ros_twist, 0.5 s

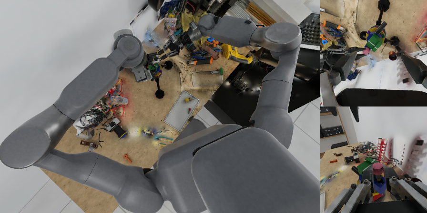R 511 -34 241, -11 96 -27, 99 11 -2, 22. L 456 36 330, 13 -21 -97, 9 98 -20, 87. Camera 172 95 1094, 11 -5 -99, -39 -92 0

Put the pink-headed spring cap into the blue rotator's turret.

right_twist: {linear: {x: 0.000, y: 0.000, z: -0.012}, angular: {x: 0.00, y: 0.00, z: 0.00}}
right_gripper: {position: 0.000}
left_twist: {linear: {x: 0.000, y: 0.000, z: 0.000}, angular: {x: 0.00, y: 0.00, z: 0.00}}
left_gripper: {position: 0.088}
